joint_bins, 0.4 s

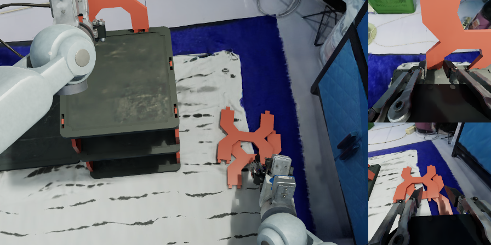R joints -70 70 -9 83 41 0 43, 437 -180 62, 76 -17 -62, -23 -97 -2, 57. L joints -11 -43 61 -88 -110 22 -44, 689 217 353, 69 -2 -73, -2 -100 1, 36. Camera 109 79 1188, 37 -4 -93, -12 -99 0

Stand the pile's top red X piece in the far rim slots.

128 128 128 128 128 128 128 145 128 129 128 128 128 128 129 0
